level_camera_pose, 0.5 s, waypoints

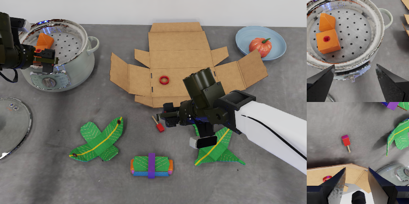R 51 581 361, -48 80 36, -87 -36 -35, 34. L -305 508 494, 11 76 64, 98 0 -18, 63. Camera 689, 1 82 57, 100 -1 0
R513645340452580536413464465034 L424627374511576564598500482063

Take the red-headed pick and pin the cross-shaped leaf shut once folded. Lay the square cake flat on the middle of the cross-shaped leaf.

R515646339462585536416484449033 L412627387494575566600500509068
